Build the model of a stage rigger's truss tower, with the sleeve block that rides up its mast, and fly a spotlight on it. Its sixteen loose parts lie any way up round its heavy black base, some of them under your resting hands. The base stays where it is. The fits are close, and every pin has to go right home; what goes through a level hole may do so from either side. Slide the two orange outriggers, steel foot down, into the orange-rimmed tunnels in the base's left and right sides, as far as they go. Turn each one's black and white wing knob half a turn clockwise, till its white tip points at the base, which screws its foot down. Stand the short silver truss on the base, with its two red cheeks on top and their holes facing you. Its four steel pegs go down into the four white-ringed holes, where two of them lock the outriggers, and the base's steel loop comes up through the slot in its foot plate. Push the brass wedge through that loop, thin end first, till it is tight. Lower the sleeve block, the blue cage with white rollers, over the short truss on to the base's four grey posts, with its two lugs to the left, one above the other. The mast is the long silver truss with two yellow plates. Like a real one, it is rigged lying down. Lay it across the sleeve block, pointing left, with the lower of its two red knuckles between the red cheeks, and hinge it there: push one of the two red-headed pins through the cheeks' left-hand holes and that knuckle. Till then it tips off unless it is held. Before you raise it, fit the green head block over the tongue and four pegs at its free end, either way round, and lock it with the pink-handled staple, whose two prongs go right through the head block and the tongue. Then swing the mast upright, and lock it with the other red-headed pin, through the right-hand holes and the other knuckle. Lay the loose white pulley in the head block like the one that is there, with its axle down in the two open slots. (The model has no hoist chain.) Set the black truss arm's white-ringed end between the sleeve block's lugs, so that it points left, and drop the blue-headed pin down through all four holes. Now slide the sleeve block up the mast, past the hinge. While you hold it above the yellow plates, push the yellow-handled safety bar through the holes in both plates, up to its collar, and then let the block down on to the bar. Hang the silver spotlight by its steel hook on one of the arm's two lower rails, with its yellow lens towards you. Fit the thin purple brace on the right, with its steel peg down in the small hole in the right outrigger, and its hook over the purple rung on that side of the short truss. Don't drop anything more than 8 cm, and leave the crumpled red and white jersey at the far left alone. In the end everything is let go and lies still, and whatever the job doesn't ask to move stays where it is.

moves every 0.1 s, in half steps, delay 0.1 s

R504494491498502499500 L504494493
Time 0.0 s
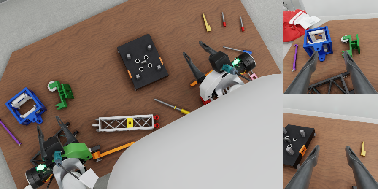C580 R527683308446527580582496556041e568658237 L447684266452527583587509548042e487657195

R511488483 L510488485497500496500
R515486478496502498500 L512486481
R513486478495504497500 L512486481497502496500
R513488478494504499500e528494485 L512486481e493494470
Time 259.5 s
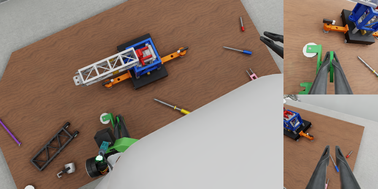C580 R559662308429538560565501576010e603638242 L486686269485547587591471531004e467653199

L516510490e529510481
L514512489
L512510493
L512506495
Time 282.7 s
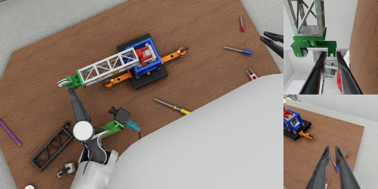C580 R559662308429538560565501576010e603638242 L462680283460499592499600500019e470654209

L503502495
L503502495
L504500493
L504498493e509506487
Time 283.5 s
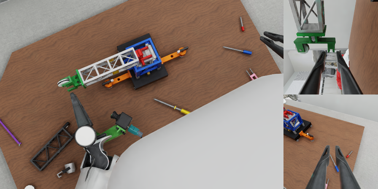C580 R559662308429538560565501576010e603638242 L463680280461499592499600500019e472655206

L501500494
L503500495
L503500495
hold
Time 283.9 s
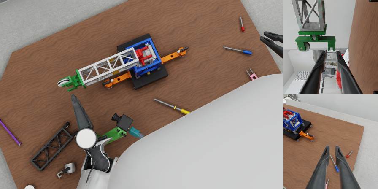C580 R559662308429538560565501576010e603638242 L463680279460499592499600500019e472655205

hold
hold
hold
R505504494496502494516
R511508487493504488516
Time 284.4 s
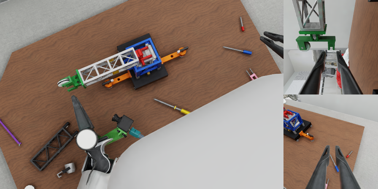C580 R560662308430539560565501576013e603638242 L463680279460499592499600500019e472655204

R512512484487506485510
R515516483484508483500
R512514484486506484500
R510516485486506484500
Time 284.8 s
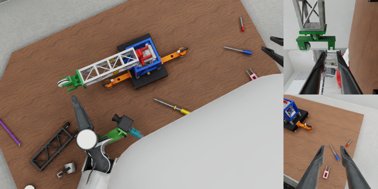C580 R562665304438552558568500573026e605635240 L463680279460499592499600500019e472655204

R510522485484508483500
R510520485486508484500
R507522486486506487500
R505524485485506486500
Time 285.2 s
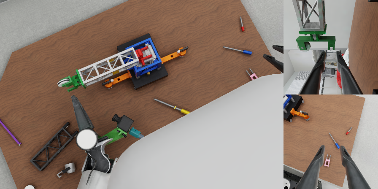C580 R564669302448565555572500569026e606634239 L463680279460499592499600500019e472655204

R505526485485506486500
R503526488485506486500
R503526490485506486500
R503524490486506487500
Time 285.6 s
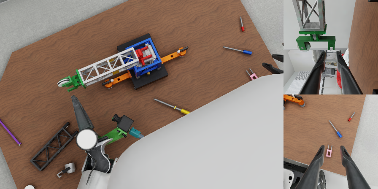C580 R565674299458576549576500565026e606634240 L463680279460499592499600500019e472655204

R501516494491504491500
R500518496490504493500
R503524495487506491500
R503524495486506488500
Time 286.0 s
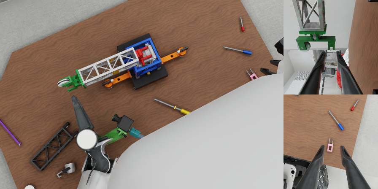C580 R566679297465583544578500562026e605635242 L463680279460499592499600500019e472655204

R501520494489504490500
R500518496490502493500
R502518496490504493500
R501518498490504493500
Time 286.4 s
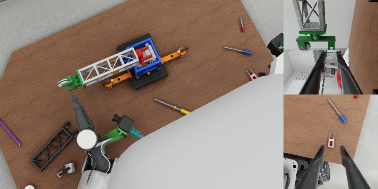C580 R566683296472589537580500560026e604636244 L463680279460499592499600500019e472655204

R499516497492502494500
R499514497494502495500
R501512498494504495500
R500510500495502497500
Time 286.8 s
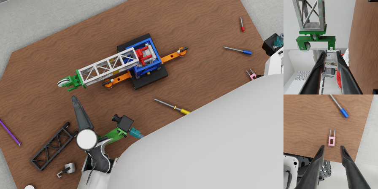C580 R566687295477592532581500558026e603638246 L463680279460499592499600500019e472655204

R500508500495502497500
R499510497495502497500
R498510499495502497500
R500508500
